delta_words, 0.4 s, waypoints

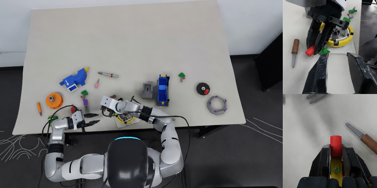R -174 1014 289, -62 76 19, 29 -1 96, 15. L -217 960 223, 89 35 29, 32 -3 -95, 25. Camera 1051, -1 94 34, 100 1 0

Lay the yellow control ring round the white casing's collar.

R down 16 near 3 tipnear 1 ccw 1 close 15 L away 1 tipaway 0 open 1
